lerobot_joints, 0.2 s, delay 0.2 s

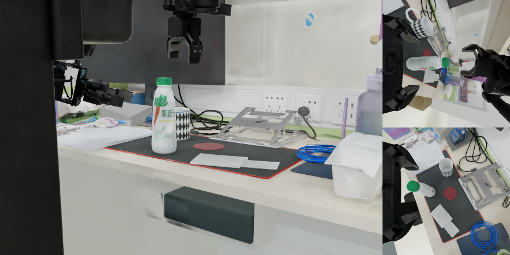R joints -57 -39 92 -137 -142 -31 -89, 260 -29 229, 5 9 -99, -41 -91 -10, 107. L joints 52 23 -9 -114 -3 -19 -32, 180 74 138, 55 -79 -26, -82 -57 -1, 107. Camera -600 -714 267, 78 60 -18, 61 -80 0
{"right_j1.pos": -57.0, "right_j2.pos": -38.9, "right_j3.pos": 91.6, "right_j4.pos": -137.1, "right_j5.pos": -141.9, "right_j6.pos": -31.3, "right_j7.pos": -89.1, "right_grip.pos": 100, "left_j1.pos": 51.7, "left_j2.pos": 22.5, "left_j3.pos": -9.0, "left_j4.pos": -114.0, "left_j5.pos": -2.7, "left_j6.pos": -18.9, "left_j7.pos": -31.5, "left_grip.pos": 100}

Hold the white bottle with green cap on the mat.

{"right_j1.pos": -72.0, "right_j2.pos": -24.7, "right_j3.pos": 103.5, "right_j4.pos": -137.8, "right_j5.pos": -153.0, "right_j6.pos": -46.6, "right_j7.pos": -89.3, "right_grip.pos": 100, "left_j1.pos": 51.6, "left_j2.pos": 22.6, "left_j3.pos": -9.0, "left_j4.pos": -113.9, "left_j5.pos": -2.6, "left_j6.pos": -18.9, "left_j7.pos": -31.5, "left_grip.pos": 100}
